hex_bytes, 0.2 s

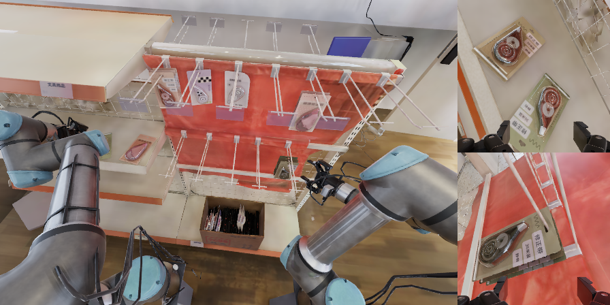R 385 740 529, -54 27 80, 18 -89 42, 82. L -560 586 522, -6 82 56, 50 -47 73, 77. Camera 1478, 3 77 64, 100 -3 0

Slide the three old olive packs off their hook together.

75075B82A8CE9929E51E694D6D68C4863843AA71D3
